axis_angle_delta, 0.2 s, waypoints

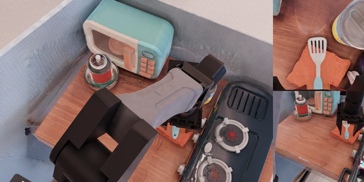R 360 -96 24, 19 8 -98, 34 -94 -1, 50. Camera 81 -127 749, 40 21 -89, 47 -88 0

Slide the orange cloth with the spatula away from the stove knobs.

position: -0.1 0.0 -0.3; rotation: 0.96 -0.27 -0.06 0.1
